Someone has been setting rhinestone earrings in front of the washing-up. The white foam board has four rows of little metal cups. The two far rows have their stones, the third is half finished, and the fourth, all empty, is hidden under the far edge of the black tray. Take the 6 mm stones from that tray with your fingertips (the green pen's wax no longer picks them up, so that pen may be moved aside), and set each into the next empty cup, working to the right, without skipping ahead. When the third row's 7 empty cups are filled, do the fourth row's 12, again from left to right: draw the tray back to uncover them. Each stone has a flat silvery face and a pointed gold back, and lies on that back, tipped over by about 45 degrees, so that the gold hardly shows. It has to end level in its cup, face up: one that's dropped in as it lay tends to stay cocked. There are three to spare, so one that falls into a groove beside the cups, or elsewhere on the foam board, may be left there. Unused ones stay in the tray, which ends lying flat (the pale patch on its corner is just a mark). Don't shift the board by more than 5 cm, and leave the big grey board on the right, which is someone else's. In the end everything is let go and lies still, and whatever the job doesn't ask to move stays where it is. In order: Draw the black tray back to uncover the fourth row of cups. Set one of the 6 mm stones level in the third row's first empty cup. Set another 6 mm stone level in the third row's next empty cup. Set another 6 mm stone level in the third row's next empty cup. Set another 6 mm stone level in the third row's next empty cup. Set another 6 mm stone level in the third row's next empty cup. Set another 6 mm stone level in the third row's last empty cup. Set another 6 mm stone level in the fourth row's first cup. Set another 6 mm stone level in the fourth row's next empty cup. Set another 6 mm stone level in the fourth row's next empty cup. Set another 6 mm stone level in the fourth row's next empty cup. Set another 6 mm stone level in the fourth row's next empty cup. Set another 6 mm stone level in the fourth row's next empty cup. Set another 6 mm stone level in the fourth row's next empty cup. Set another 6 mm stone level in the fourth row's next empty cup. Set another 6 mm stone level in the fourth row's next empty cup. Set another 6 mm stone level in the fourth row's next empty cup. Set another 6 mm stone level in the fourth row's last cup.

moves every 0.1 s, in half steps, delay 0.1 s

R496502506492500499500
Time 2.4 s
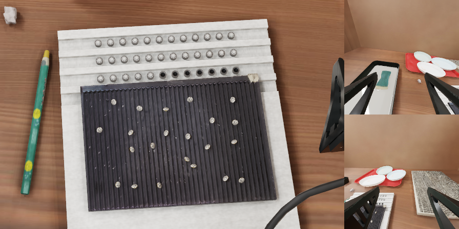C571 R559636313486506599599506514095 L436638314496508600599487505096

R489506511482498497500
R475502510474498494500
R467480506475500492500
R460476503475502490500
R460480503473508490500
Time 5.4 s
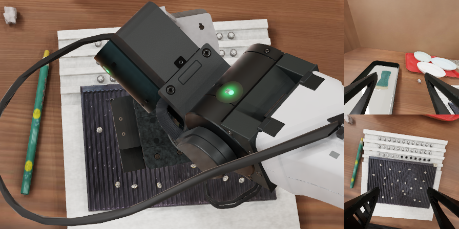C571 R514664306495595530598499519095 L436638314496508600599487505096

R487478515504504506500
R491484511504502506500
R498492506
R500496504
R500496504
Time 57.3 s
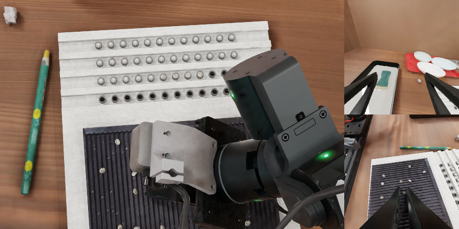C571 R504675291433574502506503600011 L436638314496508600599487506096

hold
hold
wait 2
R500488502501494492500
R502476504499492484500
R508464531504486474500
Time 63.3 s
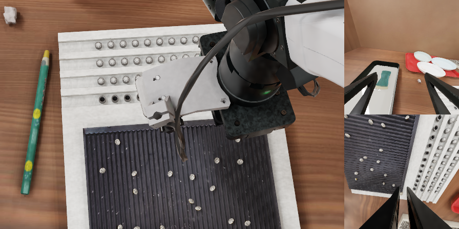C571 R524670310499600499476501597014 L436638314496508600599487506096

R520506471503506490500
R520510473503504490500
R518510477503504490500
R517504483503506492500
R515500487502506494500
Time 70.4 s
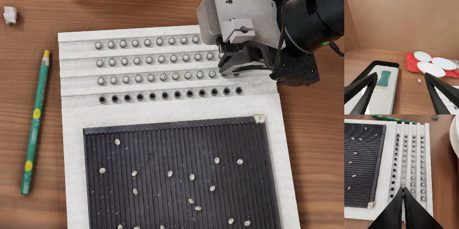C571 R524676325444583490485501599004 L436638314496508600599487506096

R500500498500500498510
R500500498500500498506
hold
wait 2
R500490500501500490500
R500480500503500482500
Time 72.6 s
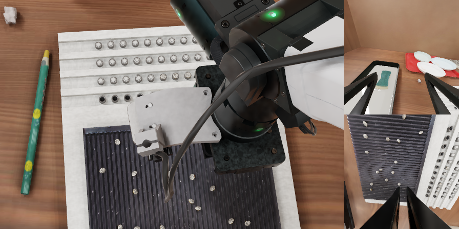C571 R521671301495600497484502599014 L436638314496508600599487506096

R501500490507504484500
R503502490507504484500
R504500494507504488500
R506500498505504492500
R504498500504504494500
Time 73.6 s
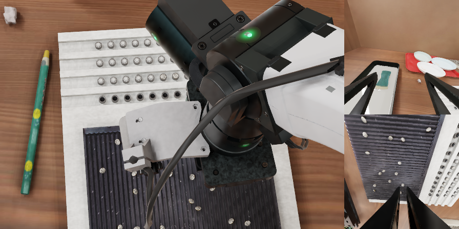C571 R521672299502600500485501599014 L436638314496508600599487506096

hold
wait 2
R498506500
R498512500
R500518500
R498520502
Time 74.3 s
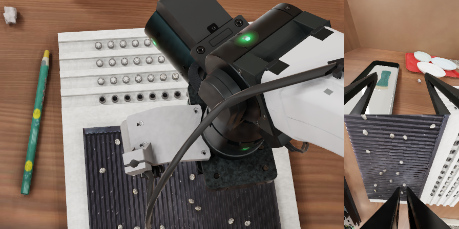C571 R522673298503600499485501599014 L436638314496508600599487506096

R498522502500502498500
R500524502
R500522502
R502518500
R500512502
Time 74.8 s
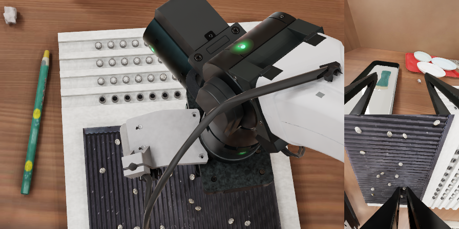C571 R522675298504600500486501599014 L436638314496508600599487506096

R500510502
R498510502
R498510502
R500508500
R500504500
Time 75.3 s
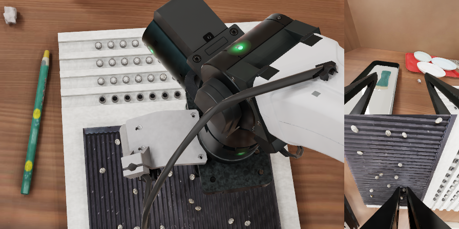C571 R522676298504600500486501599014 L436638314496508600599487506096

hold
hold
hold
R500502502500500500491
R500502500500500500491
R500502504
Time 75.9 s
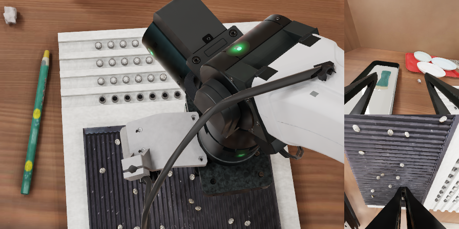C571 R522677298504600498486502599006 L436638314496508600599487506096

R500502506
R500502506
R500502506
R499490508501504508506
R501480508501508516500
R504466522500514530500
R507454539499520540500
R506454559500520548500
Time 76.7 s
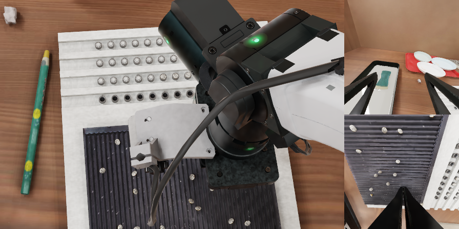C571 R524675300498600498493502600004 L436638314496508600599487506096

R503458572500516550500
R495462560503506542500
R491468570507504543500
R492476574507506543500
R497478570507506537500
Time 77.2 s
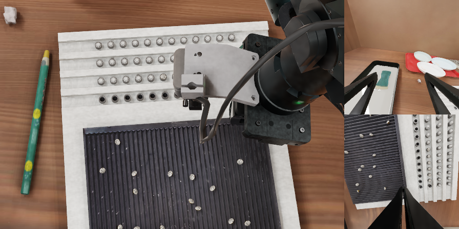C571 R528673311475597499508503600004 L436638314496508600599487506096

R493482562507504535500
R492486556510504533500
R494488554508504531500
R495486544508502527500
R493484540508502525500
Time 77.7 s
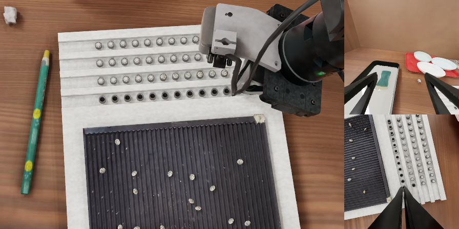C571 R529675320460592502515504599004 L436638314496508600599487506096

R493480536508500521500
R494484528509502519500
R494488526509502519500
R495494520508504521500
R497502510504504520500
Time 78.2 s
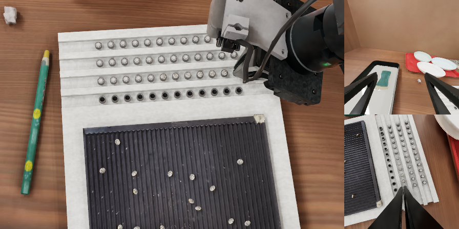C571 R529675325452587507518501598004 L436638314496508600599487506096

R496504500501504518500
R496500496497502514500
R496494498497502510500
R496494498497500508500
R496494498497500508500
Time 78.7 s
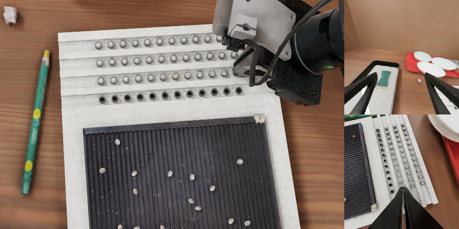C571 R529676326448585510519501598004 L436638314496508600599487506096

R496494498499500508500
R496494498499500508500
R500496498
hold
hold
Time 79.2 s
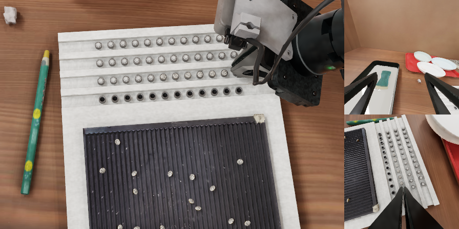C571 R529676326445583509519502598004 L436638314496508600599487506096

hold
hold
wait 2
R500500502500500498514
R500500502500500498510
hold
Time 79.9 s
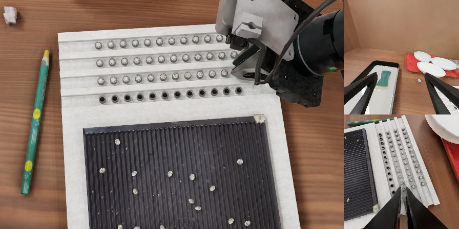C571 R529676326444583509520503598013 L436638314496508600599487506096

hold
hold
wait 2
R500488500499506490500
R498476498497510484500
R493462481496518472500
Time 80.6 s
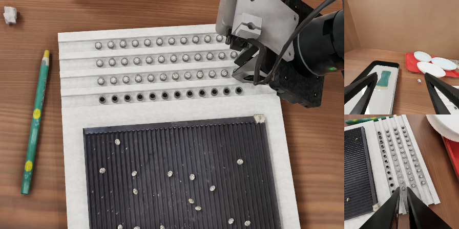C571 R529676325446584508521504598014 L436638314496508600599487506096

R488452471499524464500
R487452459501528462500
R490466443497534464500
R498486444492532469500
R499496438490532469500
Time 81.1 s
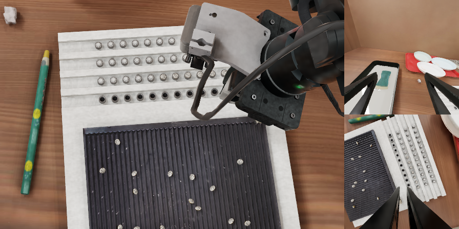C571 R525670315466594508529503596014 L436638314496508600599487506096

R497498436492532467500
R497494440494530471500
R500494450496530476500
R501498460498528480500
R499498462499526482500
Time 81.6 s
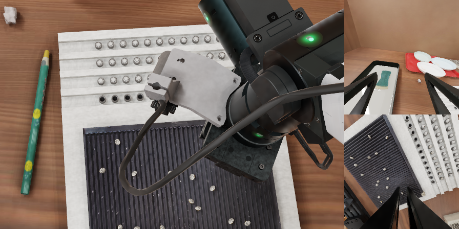C571 R523670302485599503541504591014 L436638314496508600599487506096

R500498468499522484500
R502496474501520488500
R501496482503516490500
R501498484501514490500
R501500486499514490500
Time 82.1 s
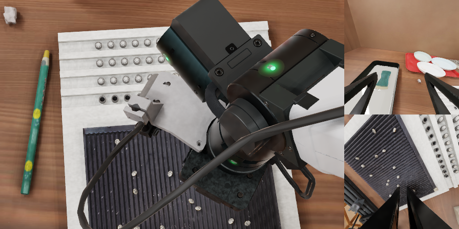C571 R522671295494600500549503587014 L436638314496508600599487506096

R499504488499514490500
R497506490499514490500
R496504494499512490500
R496500500500508494500
R496494506502506496500
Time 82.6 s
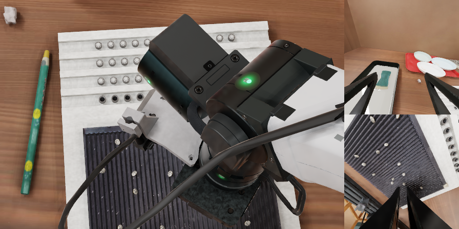C571 R522672291501600496554503584014 L436638314496508600599487506096

R493492510504504498500
R493490512
R491490511506502500500
R493492510
R496496506
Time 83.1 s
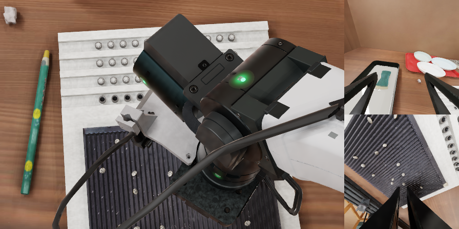C571 R522672291502600497556501583014 L436638314496508600599487506096

R498496504
hold
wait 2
R498508500
R500514500
R502520498
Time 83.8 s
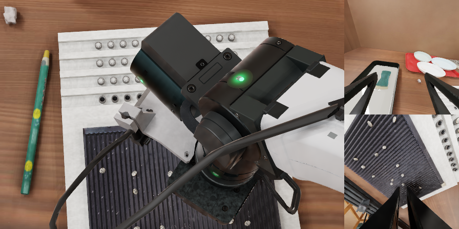C571 R521672292502600498556500583014 L436638314496508600599487506096

R504526496
R509530491
R511534487494500496500
R515532483494500496500
R515526483494500496500
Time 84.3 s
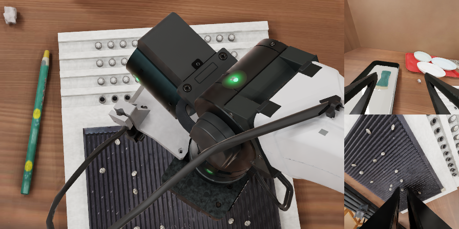C571 R520674294500600500556500583014 L436638314496508600599487506096

R515520483494500496500
R513518485494500496500
R513518485494500496500
R513518485494500496500
R511516489
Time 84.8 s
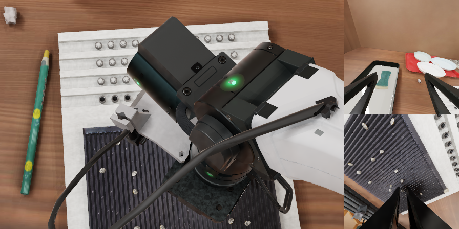C571 R521675293501600499556500583014 L436638314496508600599487506096

R507510492
R502504496
hold
hold
R500502498500500500491
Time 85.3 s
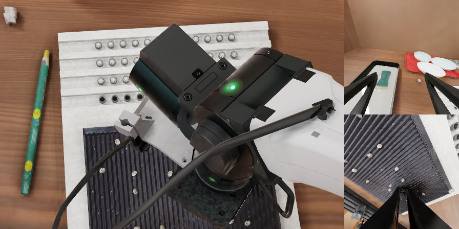C571 R522677292503600498556501583014 L436638314496508600599487506096

R500502498500500500491
R504502502
R506502504
R506502504
R506502502
R502488504508504505500
R499474508511510513500
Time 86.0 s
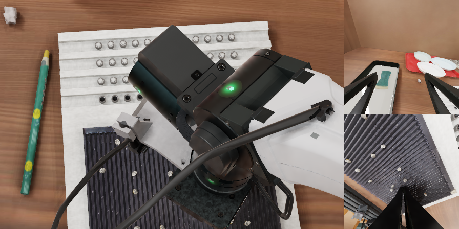C571 R521677291501600497556502583004 L436638314496508600599487506096

R480462525518516523500
R457452541524522532500
R440458554524524534500
R436466555520524530500
R438472551518520525500
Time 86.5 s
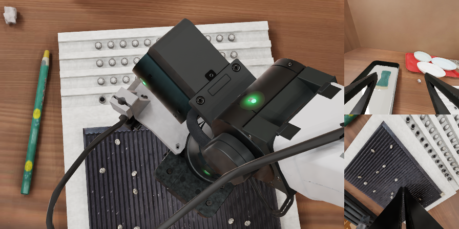C571 R515672297487599511563500577004 L436638314496508600599487506096

R432476555516520525500
R423478560518518525500
R425478563518518523500
R431482559518518521500
R440486554519516519500
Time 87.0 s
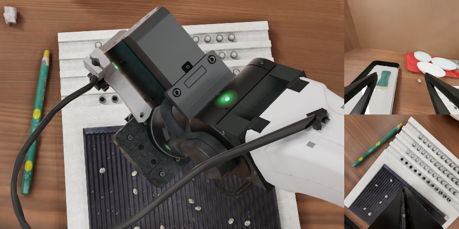C571 R503673307474594524572502570004 L436638314496508600599487506096

R446488546517514517500
R457488539515512513500
R463488533511510511500
R470486528509508509500
R476490522509508509500
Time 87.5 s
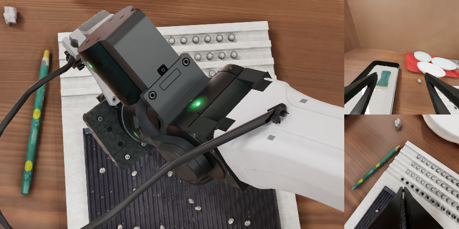C571 R496674314469589534577502564004 L436638314496508600599487506096

R477492518511506509500
R483498515509506509500
R494512506508506505500
R498518504506508504500
R498514502504506502500
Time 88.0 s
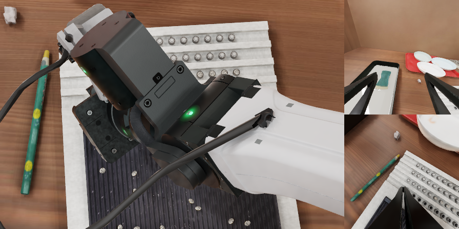C571 R492675317465584542579503561004 L436638314496508600599487506096

R498506502
hold
R496496502
R496496502
R494496502
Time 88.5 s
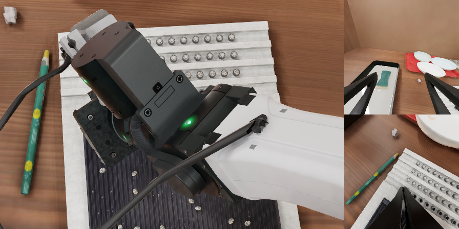C571 R493676317465583543580502560004 L436638314496508600599487506096

R496496502
R496496504
R496496504
R496496504
R496496504
R496496504
R496496504
R496496504
R496496504
R496496504
R498496502
R498496502
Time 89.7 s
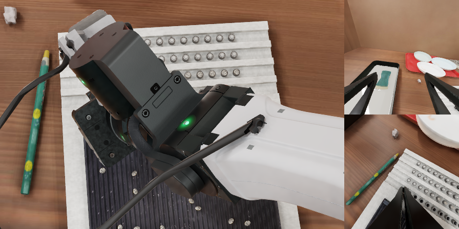C571 R492676317466583543580502560004 L436638314496508600599487506096

R498496502
R498496502
R498496502
R498496502
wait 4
R500500500500500500510
R500500500500500500510
R500500500500500500506
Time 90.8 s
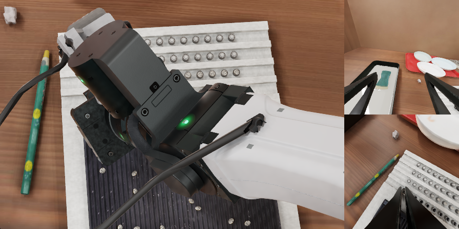C571 R492676317465583544580502560011 L436638314496508600599487506096

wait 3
R500488498502502502500
R500476496504506504500
R504466478508510507500
R507454462509514509500
R515462439511516509500
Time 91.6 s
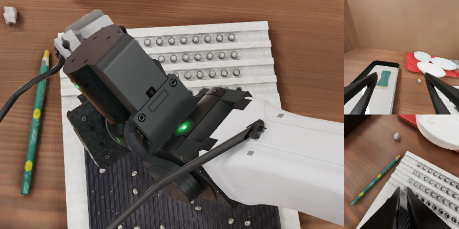C571 R490673316464581546581503559014 L436638314496508600599487506096

R530486426508518505500
R535504434504518500500
R536508447504520500500
R533510456504518500500
R533512458504516500500
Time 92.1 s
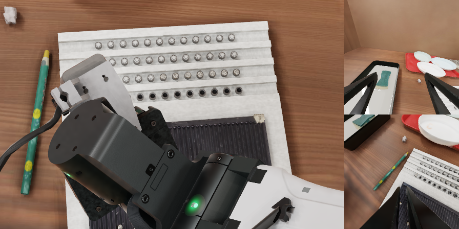C571 R490668303463577552584503555014 L436638314496508600599487506096

R533510466504516500500
R532510472504514500500
R530508478504512500500
R529510486502510498500
R527512488502510498500
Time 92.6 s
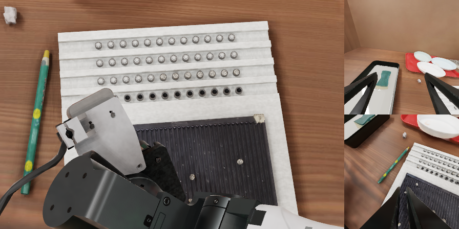C571 R491669297464575555586504550014 L436638314496508600599487506096

R527516486502510498500
R525520482504510498500
R525520486504510498500
R525518492504508498500
R526518498502506496500
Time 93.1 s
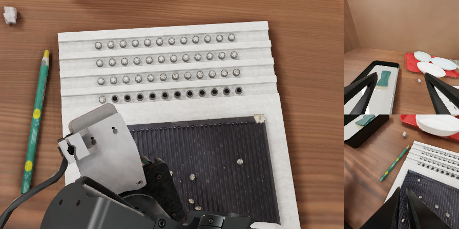C571 R491669294465574558588505548014 L436638314496508600599487506096

R526520498500504494500
R524518498500504494500
R524518498500504494500
R520514498
R512506499
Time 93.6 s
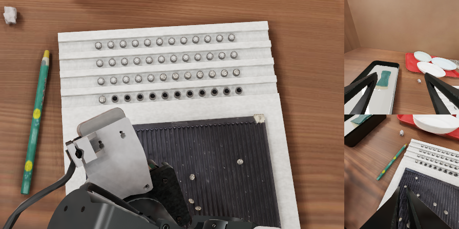C571 R493671294467574559589503546014 L436638314496508600599487506096

R504502498
hold
hold
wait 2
R498504506
R495510510
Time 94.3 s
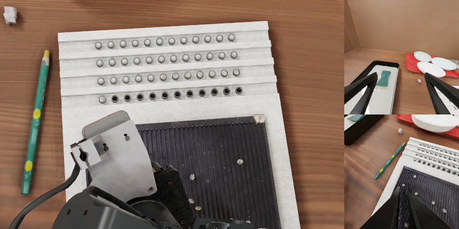C571 R494671294468574559589502545014 L436638314496508600599487506096

R495514512
R499522512
R501524514
R499524516498498494500
R501522512496496494500
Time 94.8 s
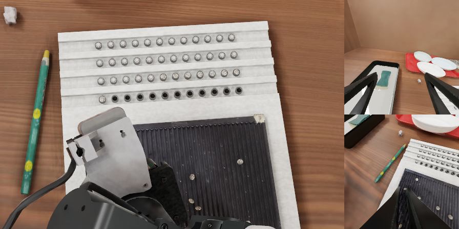C571 R493673296467573560589504545014 L436638314496508600599487506096

R501516508496496494500
R500510504496496496500
R498510502
R500510504
R500510504
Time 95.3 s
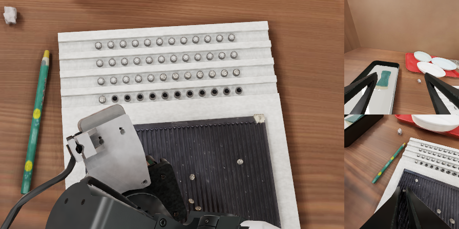C571 R493674297468573560589503545014 L436638314496508600599487506096

R498506502
R496502502
R496500500
hold
hold
